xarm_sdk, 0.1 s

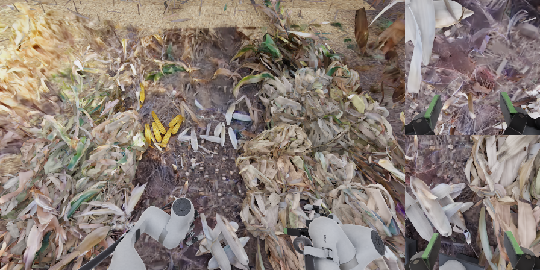R 351 -414 586, 24 37 -90, 10 -93 -36, 90. L 370 91 495, 5 3 -100, -56 83 0, 87. Camera 146 -10 1547, 61 4 -79, 6 -100 0
right.set_servo_cartesian([351.3, -414.2, 585.7, -158.0, -15.0, 0.2])
right.set_gripper_position(847)
left.set_servo_cartesian([370.1, 90.9, 494.6, 180.0, 3.2, -146.2])
left.set_gripper_position(810)

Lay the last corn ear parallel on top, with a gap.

right.set_servo_cartesian([351.2, -414.2, 585.6, -158.0, -15.1, 0.2])
left.set_servo_cartesian([371.1, 90.4, 495.3, 179.8, 3.0, -146.1])
left.set_gripper_position(815)
